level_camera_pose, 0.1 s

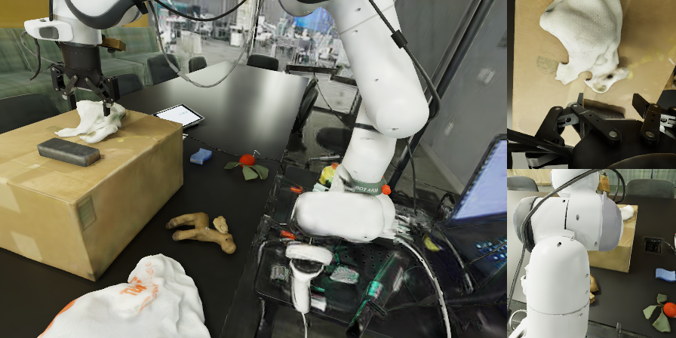R -390 276 623, -6 100 1, 100 6 0, 81. Camera 629, 8 53 84, 99 -14 0
R402569406494600501600506500081

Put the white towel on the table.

R400580406499600500600501499081
